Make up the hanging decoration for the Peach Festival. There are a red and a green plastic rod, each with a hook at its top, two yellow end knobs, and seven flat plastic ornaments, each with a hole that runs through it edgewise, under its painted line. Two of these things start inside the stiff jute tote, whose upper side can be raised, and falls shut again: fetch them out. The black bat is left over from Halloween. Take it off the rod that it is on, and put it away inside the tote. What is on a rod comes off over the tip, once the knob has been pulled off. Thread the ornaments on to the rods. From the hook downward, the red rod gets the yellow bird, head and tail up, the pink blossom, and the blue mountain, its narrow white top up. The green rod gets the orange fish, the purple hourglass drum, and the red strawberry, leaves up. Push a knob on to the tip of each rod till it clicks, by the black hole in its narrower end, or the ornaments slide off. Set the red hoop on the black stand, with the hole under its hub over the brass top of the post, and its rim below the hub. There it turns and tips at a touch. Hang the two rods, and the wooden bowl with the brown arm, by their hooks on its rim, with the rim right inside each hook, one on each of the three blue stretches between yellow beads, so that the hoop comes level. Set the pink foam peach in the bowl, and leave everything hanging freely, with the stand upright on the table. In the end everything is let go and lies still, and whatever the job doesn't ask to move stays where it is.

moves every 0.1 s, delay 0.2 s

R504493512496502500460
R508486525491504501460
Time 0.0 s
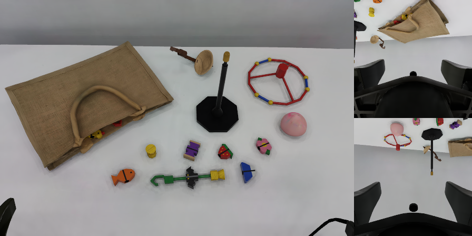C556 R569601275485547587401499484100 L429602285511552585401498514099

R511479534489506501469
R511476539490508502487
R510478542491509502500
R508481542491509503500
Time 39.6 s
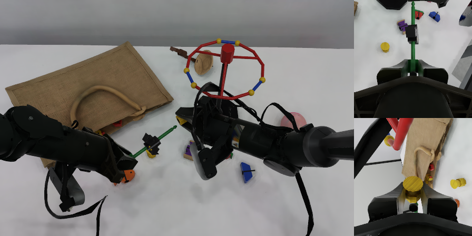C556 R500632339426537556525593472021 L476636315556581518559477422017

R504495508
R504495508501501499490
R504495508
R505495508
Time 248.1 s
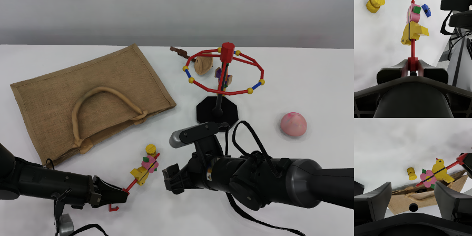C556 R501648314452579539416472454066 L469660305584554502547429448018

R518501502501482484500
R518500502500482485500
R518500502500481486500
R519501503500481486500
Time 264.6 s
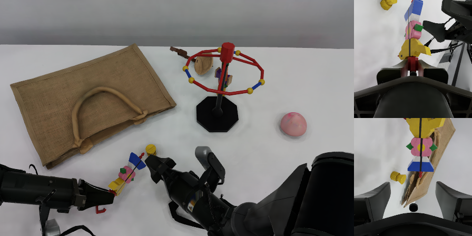C556 R488654317440541569459411517069 L460660304584554507551427454017

R500505508514486487473 L500495492
R499506508515485487473 L502496494
R497505509515485488484 L502496495
R496503510516485488500 L502496495
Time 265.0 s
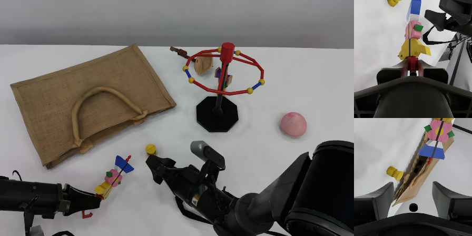C556 R488655320436540566446416498052 L455659302584554509551427455017

R496503510515485488500 L502497496
R496503509515485488500 L501498498
R496504509515485488500
R496505509515485488500
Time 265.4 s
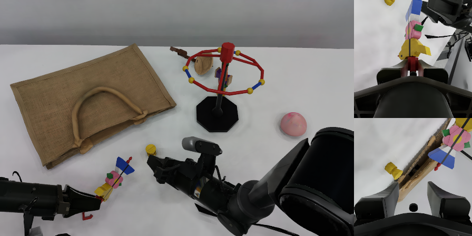C556 R487656324431539561437426476043 L455658301584553508550427454017

R497506509515485488500
R497506509515485487500
R498507509514485487500
R498507509514486486500
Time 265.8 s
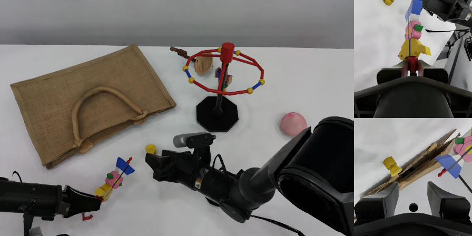C556 R486657327426538556435438456043 L455658301585553507550427453017

R498508508514486486500
R498508508514486486500
R499508509514485487500
R499508509514485487500
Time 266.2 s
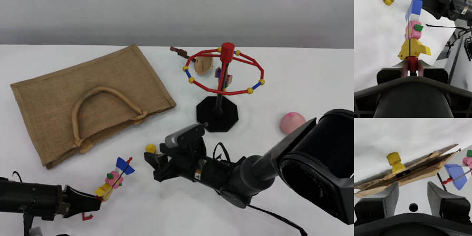C556 R485658330423540549437458435043 L455658301585553507550427453017

R500506506510490491500
R500506505509491491500
R500506505509491491500
R501506506508491491500
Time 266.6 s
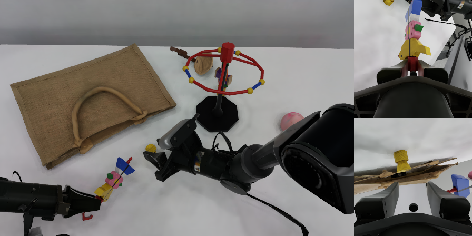C556 R484660333421543544443475422043 L455658301585553507550427453017

R501506507509491491500
R501506507510490490500
R501506507509491491500
R502505504505494494500
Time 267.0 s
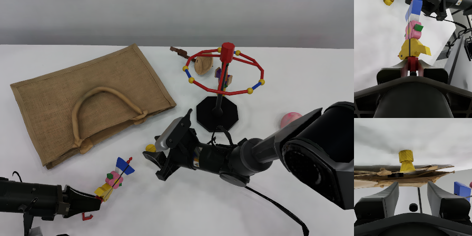C556 R483661335420545540450488414043 L455658301585553507550427453017

R503504502502497496500
R503503501
R503503502
R503502502
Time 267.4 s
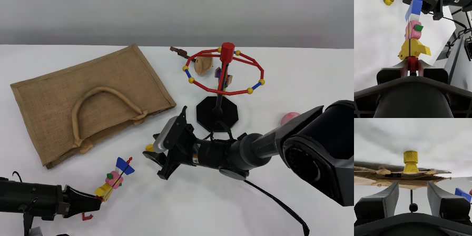C556 R482661336420547537456496410043 L455658301585553507550427453017

R503502502
R503502501
R502501501
hold
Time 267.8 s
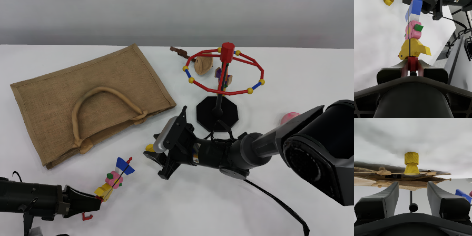C556 R483662336421548537456496410043 L455658301585553507550427453017

hold
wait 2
R497509501500502501500
R494516502500504501500
R492519501500504501500
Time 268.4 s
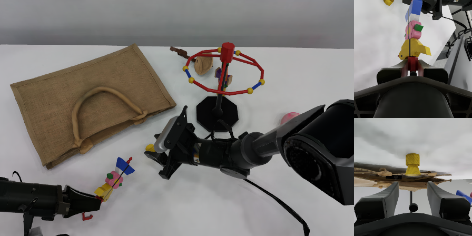C556 R483662336421549537456497410043 L455658301585553507550427453017

R492513501501503501500
R492509500
R493506501
R493506501
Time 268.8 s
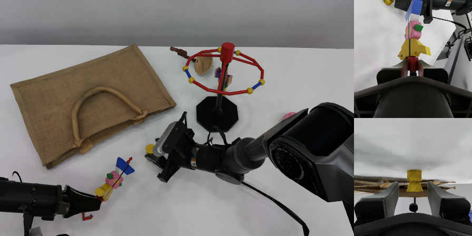C556 R483669337423550540452496412043 L455658301585553507550427453017

R493506500
R493505500
R494505499
R494504499
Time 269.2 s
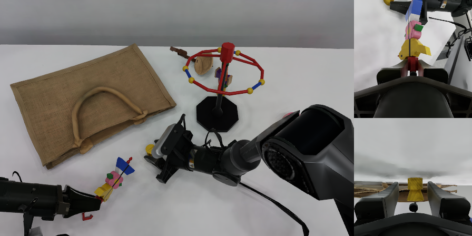C556 R482672338423550540452497412043 L455658301585553507550427453017

R494502499
R495499499
R495497499
R496497499
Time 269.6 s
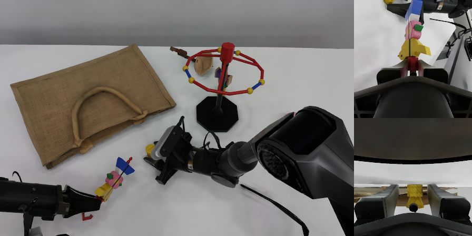C556 R481674338423550540452497412043 L455658301585553507550427453017

R496497499
R496497498
R497498498
R498498499
hold
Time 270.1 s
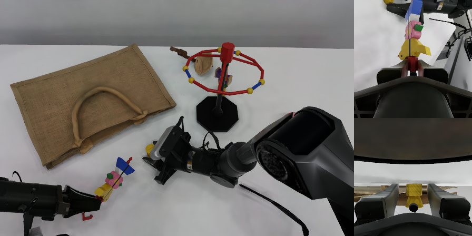C556 R481674338423549540452497412043 L455658301585553507550427453017

hold
R500501500500501500460
R500500500500501500460
R500500500500501500471
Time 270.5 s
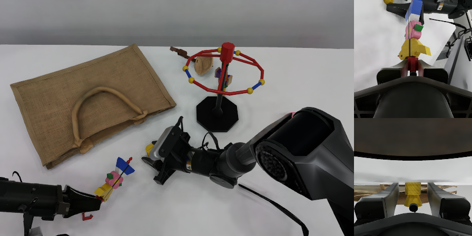C556 R480674338423548541452497412036 L455658301585553507550427453017

R500501499500500500478
R501501499500500500478
R501501499499500500478
R502487497500501499490
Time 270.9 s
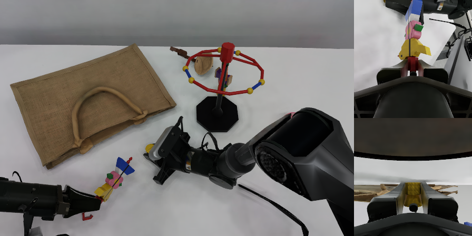C556 R480673338423548541451497413023 L455658301585553507550427453017

R504473495500502498490
R502465499499508494490
R499464505499513492490
R504476510496518491490
R510487514493521492490
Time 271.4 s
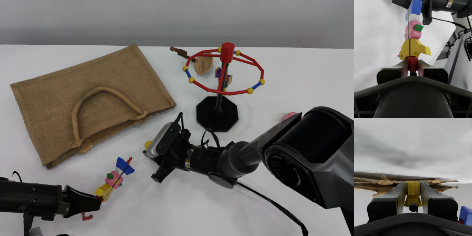C556 R480666338426550545448499415023 L455658301585553507550427453017

R514495515490522494490
R515497515488521496490
R511498508485519499490
R506498503483517502490
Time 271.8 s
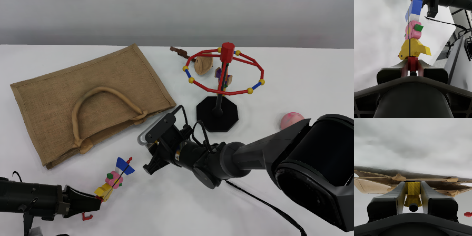C556 R483663341442560555430499428023 L455658301585553507550427453017

R501498497481514505490
R498498494480513506490
R498498492479513507490
R498497492479514507490
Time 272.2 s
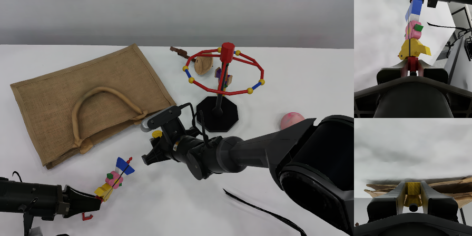C556 R486664341453570553418486445023 L455658301585553507550427453017

R499496492479514507490
R500496492479514506490
R501496493480515506490
R504496495480517505490
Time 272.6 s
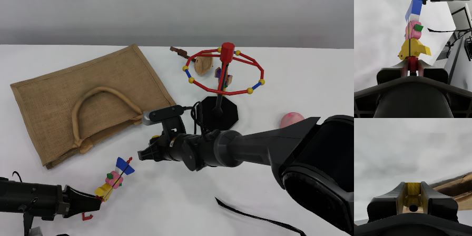C556 R486666338455578544412471462023 L455658301585553507550427453017

R506496497480517504490
R508496498481517502490
R507496497481515503490
R506496496480516504490
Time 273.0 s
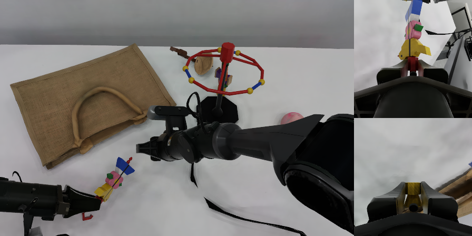C556 R486666335457583535410461483023 L455658301585553507550427453017

R501494494480513507490
R496492492479512509490
R490489492479510512490
R487487492480508514490
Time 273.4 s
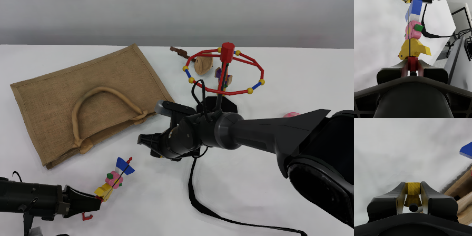C556 R487666332458588523411455510023 L455658301585553507550427453017

R485484495481506516490
R484482497482505517490
R483479499484504518490
R483476501486504518490
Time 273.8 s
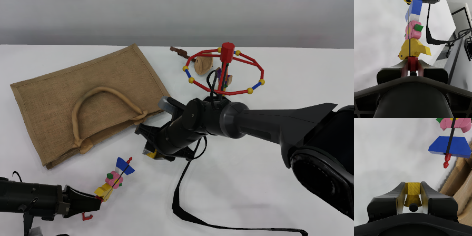C556 R483662330447584512420446527023 L455658301585553507550427453017

R486482498490502513490
R490489494494500507490
R492495492497499504490
R493497491498498502490
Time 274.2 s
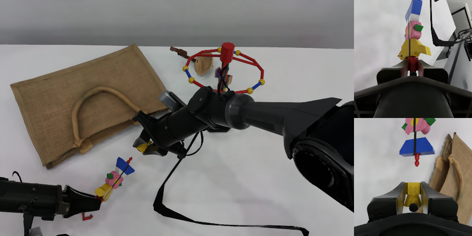C556 R477656331433574505433437540023 L455658301585553507550427453017

R493498490498498502490
R493499489
R495500490
R498500493
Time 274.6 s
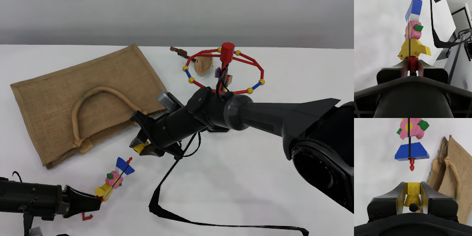C556 R475655330431572504435436541023 L455658301585553507550427453017

R500501495
R501500496
R501500496
R501500496
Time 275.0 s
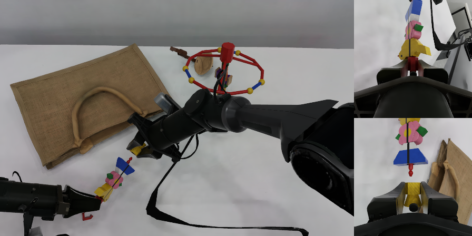C556 R474655328431572503435436541023 L455658301585553507550427453017

R500500497
R500499498
R500499498
R500499498
R500499498
hold
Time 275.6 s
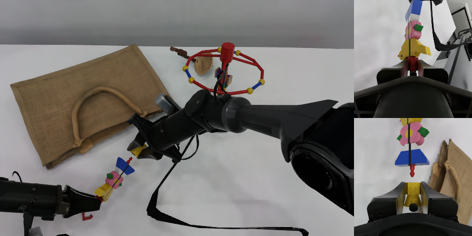C556 R474655328431572503435436541022 L455658301585553507550427453017

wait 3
R499500499
R498500498
R498500497
R498500497
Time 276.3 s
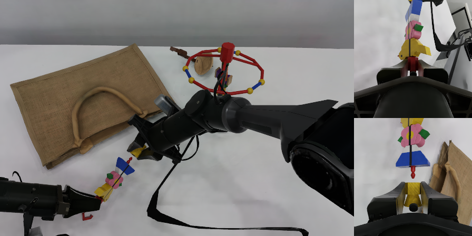C556 R474656327431572502435436542022 L455658301585553507550427453017

R497500498
R497499499
R497499499
R496500498
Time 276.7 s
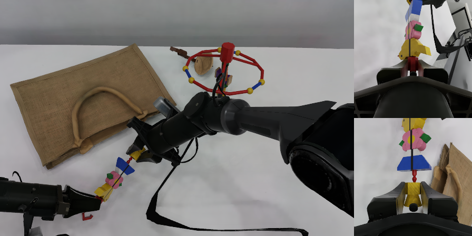C556 R473656326431572501435437542022 L455658301585553507550427453017

R496500497
R496501495500501500490
R497501494
R497502493
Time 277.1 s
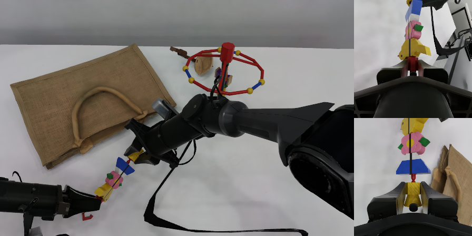C556 R472656325430572501435437542022 L455658301585553507550427454017

R498503492500500500490
R498503492
R498504490499498500490
R497504487
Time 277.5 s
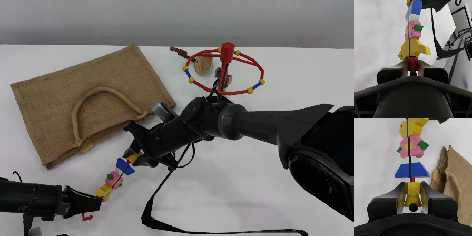C556 R472656324430571502436436543022 L455658300585553507550427453017

R496504486498498500490
R496505484498497500490
R496505483498497500490
R497506483498497500490
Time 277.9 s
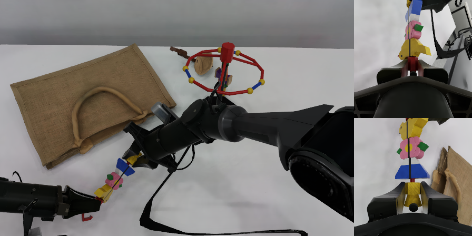C556 R471656323429571502437436544022 L455658300585553507550427453017

R498506484497497500490
R497506481497496500490
R496507480497496499490
R496507477497495499490
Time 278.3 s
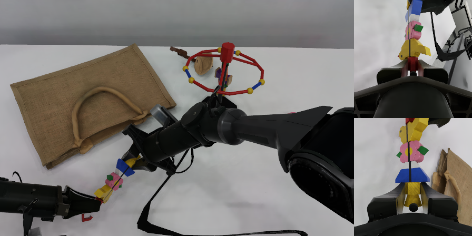C556 R471656321429570502438435544022 L455658300585553506549427453017

R495508475496495499490
R495508473496494500490
R494508471496494500490
R493508468495493500490
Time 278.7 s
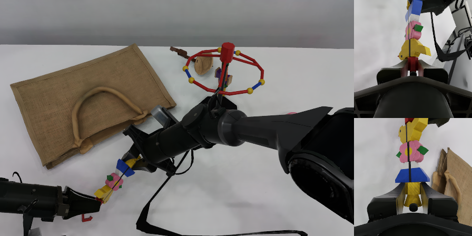C556 R471656321428570503439435545022 L455658300584553506550427453017

R493508467495493500490
R492509465495492500490 L500499502
R492509463495491500490 L501499502
R491509462494491500490 L501498503
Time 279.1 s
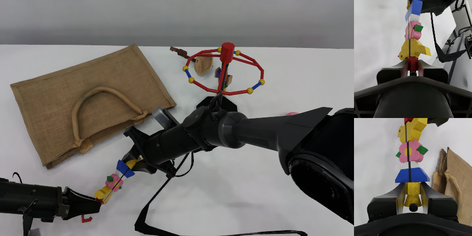C556 R471657321428569504440434546022 L455659299584554506550427453017

R491509460494490500490 L501498503
R490508458494490500490 L501497504
R489508457494490500490 L501497504
R488508456494489500490 L501497505
